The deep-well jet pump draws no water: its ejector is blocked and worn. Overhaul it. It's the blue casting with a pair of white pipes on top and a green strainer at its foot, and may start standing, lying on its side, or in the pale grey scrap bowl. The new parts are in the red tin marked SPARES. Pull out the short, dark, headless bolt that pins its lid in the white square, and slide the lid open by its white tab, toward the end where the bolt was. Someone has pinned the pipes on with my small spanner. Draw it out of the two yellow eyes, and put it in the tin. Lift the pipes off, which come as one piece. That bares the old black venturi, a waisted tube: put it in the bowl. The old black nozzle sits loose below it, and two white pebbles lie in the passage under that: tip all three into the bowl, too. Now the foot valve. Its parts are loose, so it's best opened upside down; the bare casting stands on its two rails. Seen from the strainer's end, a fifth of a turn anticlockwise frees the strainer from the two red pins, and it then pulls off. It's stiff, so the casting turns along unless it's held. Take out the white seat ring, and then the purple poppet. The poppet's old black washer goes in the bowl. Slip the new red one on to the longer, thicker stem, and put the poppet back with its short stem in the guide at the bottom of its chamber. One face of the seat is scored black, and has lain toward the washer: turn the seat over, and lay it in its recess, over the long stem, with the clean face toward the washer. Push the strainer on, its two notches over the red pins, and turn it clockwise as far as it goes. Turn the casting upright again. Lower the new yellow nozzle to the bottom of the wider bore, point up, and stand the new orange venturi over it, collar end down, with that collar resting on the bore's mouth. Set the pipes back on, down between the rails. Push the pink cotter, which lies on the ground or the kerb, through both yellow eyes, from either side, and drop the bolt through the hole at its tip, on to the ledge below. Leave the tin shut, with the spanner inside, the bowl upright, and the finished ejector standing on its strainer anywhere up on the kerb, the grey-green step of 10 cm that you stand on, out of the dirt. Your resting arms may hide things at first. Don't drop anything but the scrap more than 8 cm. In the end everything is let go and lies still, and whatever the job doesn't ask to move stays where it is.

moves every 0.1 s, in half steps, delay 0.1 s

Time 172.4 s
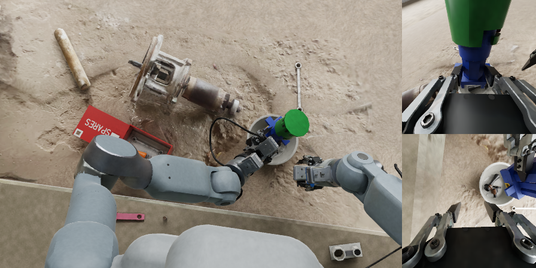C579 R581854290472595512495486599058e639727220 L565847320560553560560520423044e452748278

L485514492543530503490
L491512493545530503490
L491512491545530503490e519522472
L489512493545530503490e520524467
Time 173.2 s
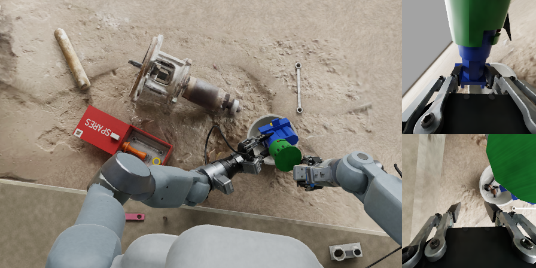C579 R581854290472595512495486599058e639727220 L564848316583520552530562428044e459754270

L494494519461492477490e476508485
L493492521454492471490e469510478
L489488526450488468490
L489490526450488470490
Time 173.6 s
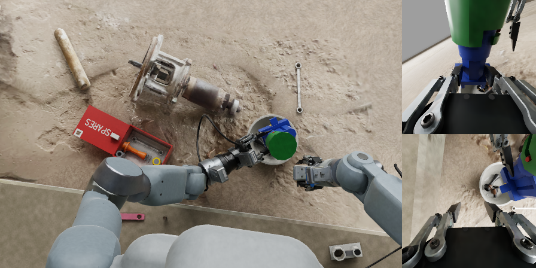C579 R581854290472595512495486599058e639727220 L564848318585520549541533415044e455756267

L489494522452490470490
L492494517452492470490e489518461
L483498524450488470490
L479500529450490470490
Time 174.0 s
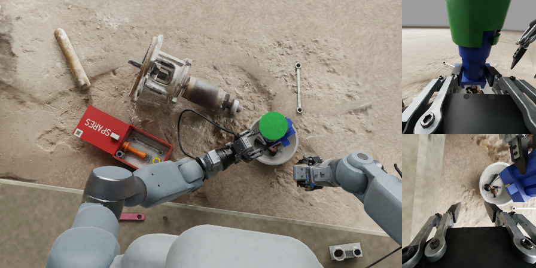C579 R581854290472595512495486599058e639727220 L563847321587519546548491413044e453758262

L479504525450490470490
L481506523450490472490
L480504519450492470490
L478500515452494470490e520510479
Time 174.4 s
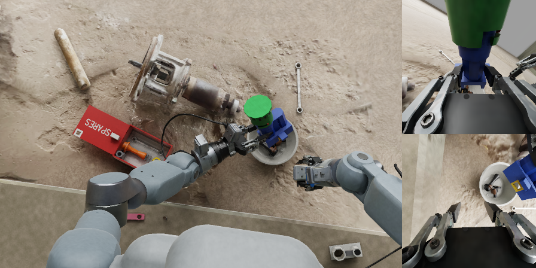C579 R581854290472595512495486599058e639727220 L559848325588517544546450427044e454760258

L468488486456498469490e484510470
L457472463458498467490
L453460431466504468490
L459448414474508469490
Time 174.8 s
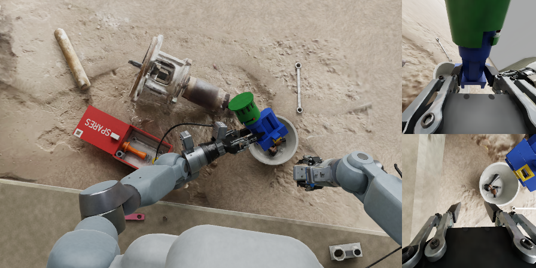C579 R581854290472595512495486599058e639727220 L552845321591511541533421448044e451761253

L470448417480508470490
L473454427483506474490
L487474459490504485490
L496488484497502494490
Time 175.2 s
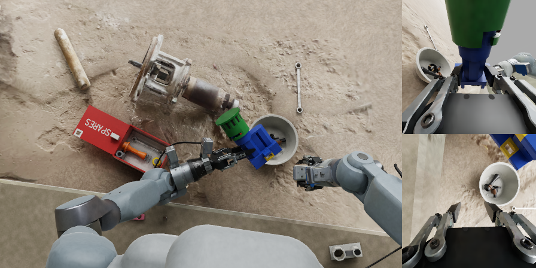C579 R581854290472595512495486599058e639727220 L546837306593500536516411458044e439761245

L502492502
L502492502
L502494502
L502494500
L502494500
L502494500
L502494500
L502494500
L502496500
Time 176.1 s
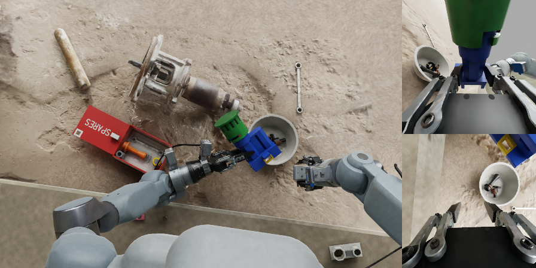C579 R581854290472595512495486599058e640727220 L545836305593499536515410458044e438761244

hold
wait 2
R484472498509490505500 L468496488
R468444498519480510500 L439496475
R449414496528468513500 L415476464495504495490
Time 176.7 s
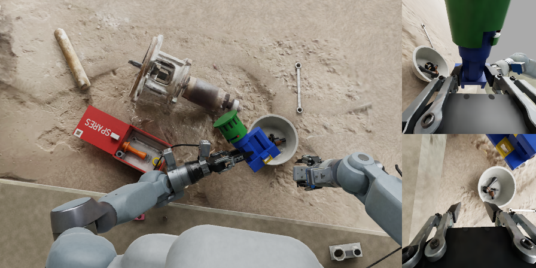C579 R579851290470594516491481598058e641724219 L542835304594498535514410458044e435760243

R435396492534462516500 L417452460493506489490
R427386493536460518500 L437418465492510483490
R428388489534460518500 L455404465490512481490
R428388491534460518500 L466390468489514477490e433464478
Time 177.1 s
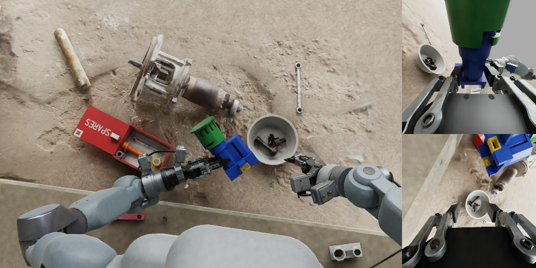C579 R569833290457586527472459587058e647715213 L528827297595494532507408462044e421755240

R432388490536460518500 L468390468489514477490e441464475
R433386492536460518500 L464392472489514477490
R433386494536462516500e509470479 L464392472489514477490
R433386498536462516500e506478481 L464392472489514479490
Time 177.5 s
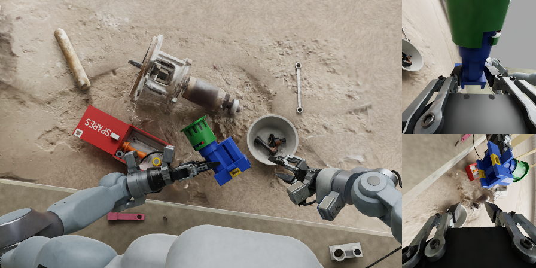C579 R553807289436570532456432559058e650704209 L520804291595480522487405471044e408747236

R433386494536460518500 L466394470487514479490
R435388496536462518500 L464394470487514477490e457462481
R437388498536462518500 L464394468489514477490e463464476
R435386498536460518500 L467404474490512481490
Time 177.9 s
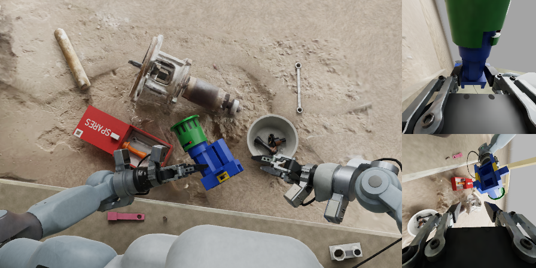C579 R539785288420553527453415525058e651701207 L512783285593467515470407481044e399738235

R438386502536462516500 L469416480492510483490
R446402503532468514500 L484452486495506491490
R456420501526474513500 L497484492
R478458501513486506500
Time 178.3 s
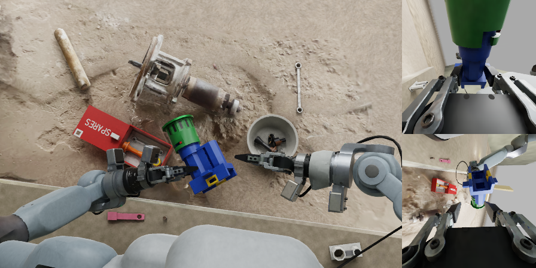C579 R528764287409538516461408493058e651703210 L508769282590459512460409487044e394733233

R494486503504496501500
hold
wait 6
R474508503
R448518506502502500500
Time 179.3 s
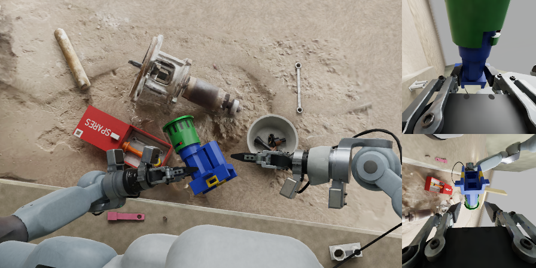C579 R526760287408536514463408488058e650704211 L508769281591459512461409488044e393733233

R430522507
R426526505
R444520505
R464516504e488520530
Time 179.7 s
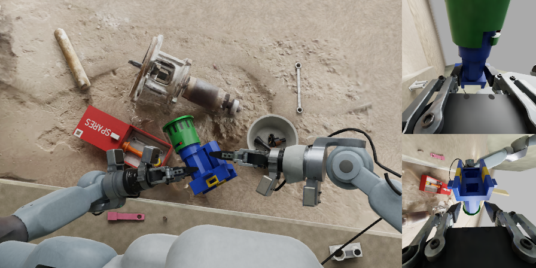C579 R513765289408536515462408488058e646715218 L508769281591459512461409488044e393733233

R482510504e497502523
R490506501
R496504500
hold
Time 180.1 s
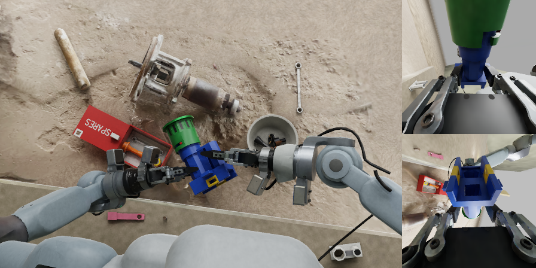C579 R509767290408536515462408487058e645717221 L508769281591459512461409488044e393733233

R500502500498502498460
R500502500498502498460
R498498498500500500460
R498500498500500502467
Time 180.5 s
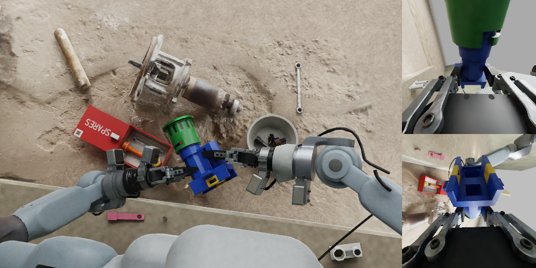C579 R509767290408537515462408488034e645717221 L508769281591459512461409488044e393733233

R498500498500500502467
R500500498500500500467
hold
hold
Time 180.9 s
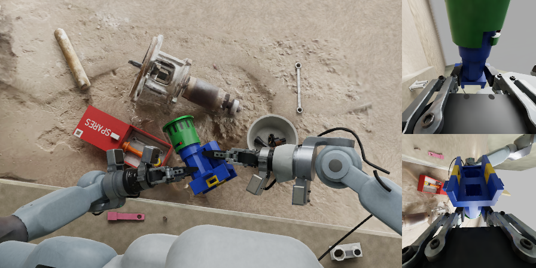C579 R509767290408536515462408488034e645717221 L508769281591459512461409488044e393733233

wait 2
L500500500500500500522
L500500500500500500522
L500500500500500500520
R496494500 L500508500500500502506
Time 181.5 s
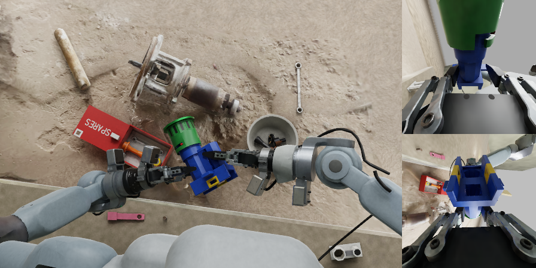C579 R509768290409537515461409488034e645717221 L508768281590458512460409488062e393733233

R496492500 L500508500
R496494500 L500506500
R496494500 L500504500
R527484507 L477514497
R556472511 L455524493
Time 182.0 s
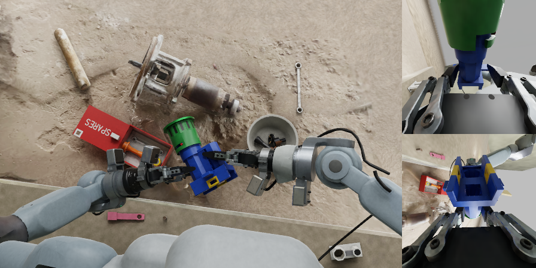C579 R510767289408537515461409488034e645716221 L507769281590458512460409488065e393733233

R573508539501506488490 L446558484508506513477
R569548556501508478490 L451586476513512523477
R568570560503510473490 L473606477524516535483
R566570560503510475490 L499618472532520546500e504502516
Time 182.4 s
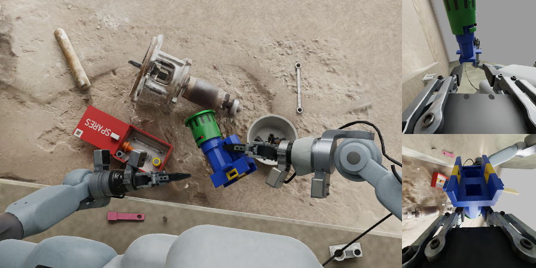C579 R523772296413546518452413490034e647711219 L499781277595468503469407483044e393732235

R562570559501510476490e499496524 L509618473534522548500e502500516
R562572561501508474490e498498531 L507614475534522546500
R564572561503508473490 L504610481536524544500
R564572561503510473490 L500606482536524544500
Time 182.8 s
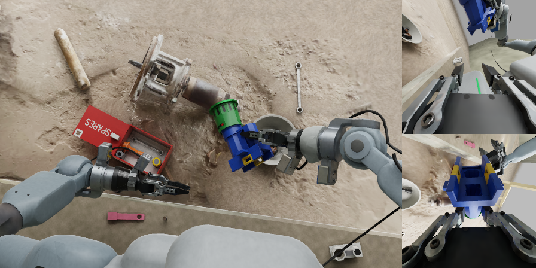C579 R534786305423560522438422492034e647711223 L500803272599499485494407465042e393732238

R564574561503510473490 L489600495538524544500
R564572561503510473490 L482594502539524542500
R566572560501510474490e488508538 L470588520541522539500
R566572560501510474490e485506542 L461584527543522537500
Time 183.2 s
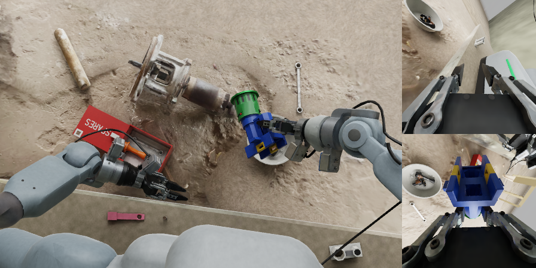C579 R549803317439574528422438496034e644715229 L496828271587540473515424437042e393729243

R566572564503510473490 L445578545545524537500
R566572562503510473490 L436572556547524535500e499494510
R555574558504504467490 L428564571548522530500e499494506
R545576555507498461490 L423560576546522529500
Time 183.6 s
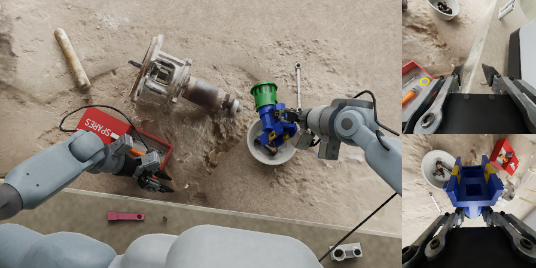C579 R561818328457584532411454500034e640718237 L484844280568570478518455413042e393728247

R511566539511486456490 L417560581546522531500
R489558526515478454490e456520566 L415562581548522530500
R470552520515474456490e450520567 L427554561539518525500
R474552517516474454490 L439546548531514520500
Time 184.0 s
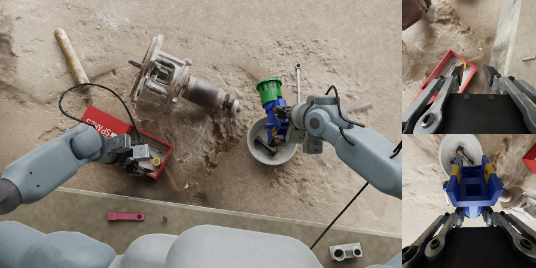C579 R564831335478591535402481490034e633723246 L470855296551586494511487401042e392727249

R487554512530482468490 L466524522515508510500
R494556503542488483490 L490508503
R512552482540498501490
R513542476540504517490
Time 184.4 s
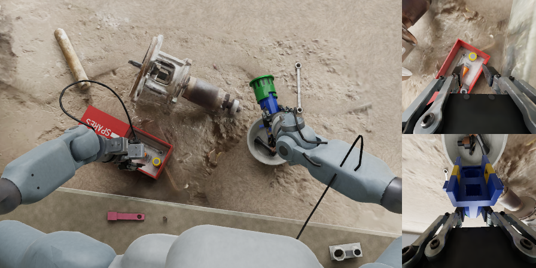C579 R560841338492582556403507475034e626730249 L463860302543590503505501400042e393727249

R524524479543504523490 L500502496
R527520475541504523490 L500502496
R525508473541500523490
R521496473543496521490
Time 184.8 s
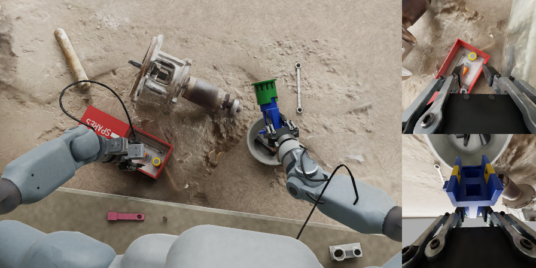C579 R562844334480559579403497478034e627736237 L463860302543590503505501400042e393727249

R523482471545492519490
R520474469545490519490e472554403
R519470474540490517490e434582337
R533474476534498516490
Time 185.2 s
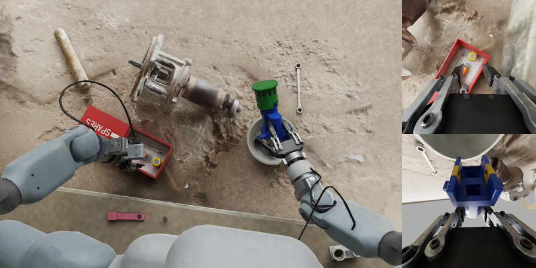C579 R562840330467531589406491468034e625743226 L463860302543590503505501400042e393727249

R543482489523504509490e390572358
R549494488513508504490e422544409
R553510487502510500490e464516454
R528504499
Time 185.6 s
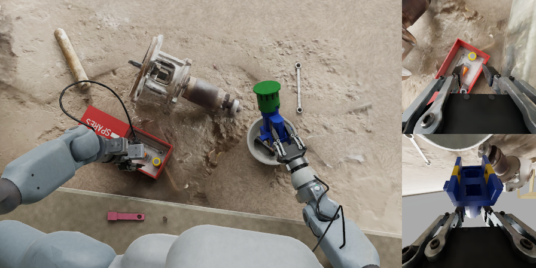C579 R564837326463515592407490464034e609755203 L463860302543590503505501400042e393727249

R501490506
R497492504
R499492504
R500492504
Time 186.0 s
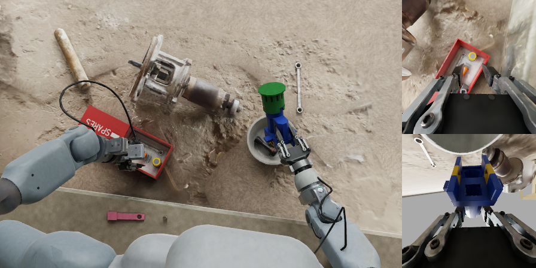C579 R566838326464516592407490465034e609755200 L463860302543590503505501400042e393727249

R500492504
R499492504
R499492504
R500492504
R491480489488502501490 L512526501
R481468474472504501490 L526554501
R465444462464504504490 L534570502
R453430459461504507490e553446441 L529574505
R450426456459504507490e545450454 L519560508
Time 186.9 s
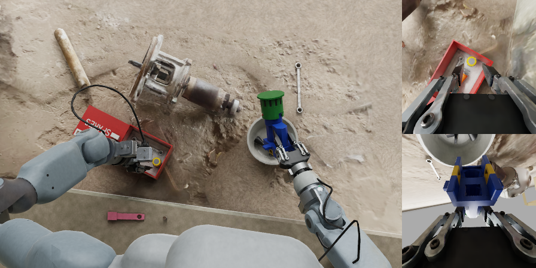C579 R564835319467538586406482472034e617748192 L469871301544590502504500400042e399734251

R455426459458506505490 L511544505
R457432461458504505490 L501524508
R455436461460504505490 L499514506
R461446460458504503490 L499504504500498502460
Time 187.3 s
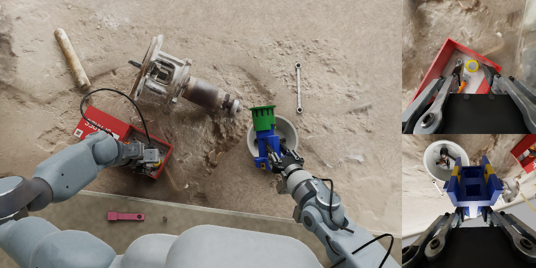C579 R556827308470565569405472485034e624741187 L472879301543590502505500400042e406740252

R461450462458504503490 L499500504500498502460
R462454468460506505490 L500498504500500500469
R464458470458506505490e486528548 L500498504500500500471
R466468466458506503490e488528564 L500500504502500500471
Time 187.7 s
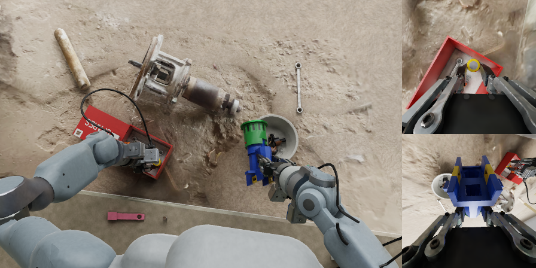C579 R549821297470585544406467500034e621745190 L471879302543590502505500400029e406741252

R470474467460504501490 L500500504502500500471
R463484462456504501490
R467488464456504501490e491518590
R472496467456506501490e512498601
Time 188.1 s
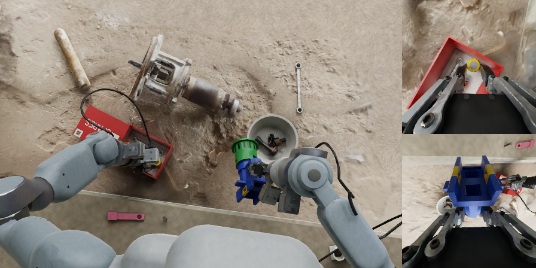C579 R541817286469594514407467515034e616751202 L471879302543590503505500400029e406741252

R479504462456504499490
R475512459454504500490
R471514457452506502490e521470608
R477522459454504500490e522460612
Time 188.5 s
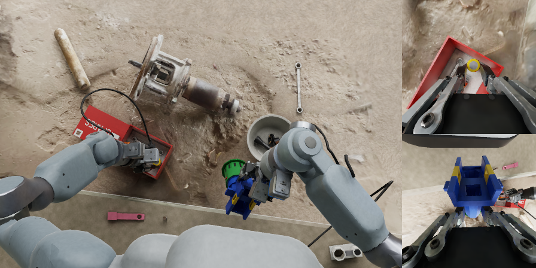C579 R534817276466593483408472529034e617750220 L471879302543590503505501400029e406741252

R483528460453504498490
R478532454451504498490
R474534453451504498490e478482581
R478538454451504498490e472484580
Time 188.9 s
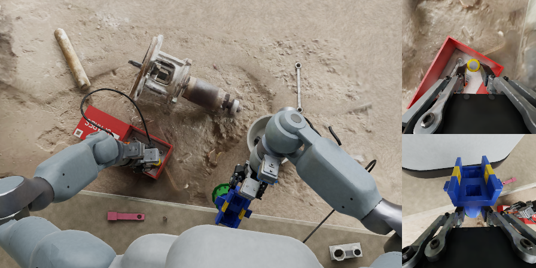C579 R528822266464581453410483540034e616745238 L471879302543590503505501400029e406741252

R480538454451506498490
R483536460455506497490
R485532462460504499490e455492560
R496522480478502499490e475490541
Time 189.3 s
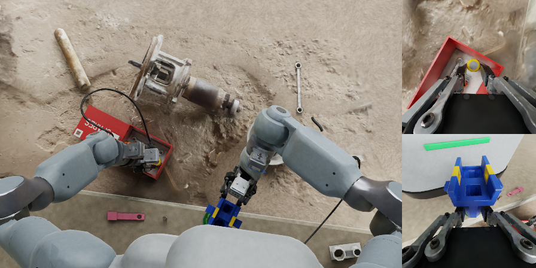C579 R522827257461561431412496546034e609744251 L471879302543590503505501400029e406741252

R508514497494500497490
R506502503
hold
hold
